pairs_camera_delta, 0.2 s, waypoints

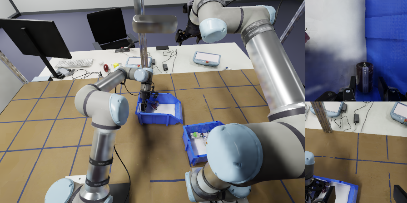R 184 -301 743, 0 19 98, 99 -16 3, 88. L -67 89 1043, -10 98 16, -10 15 -98, 36. Camera 915, -3 -66 -75

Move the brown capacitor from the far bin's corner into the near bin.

R: position x=+0 y=+0 z=+0 | L: position x=-2 y=+6 z=+2 rotation rx=-0.4 ry=-0.1 rz=+0.1 grip=+1
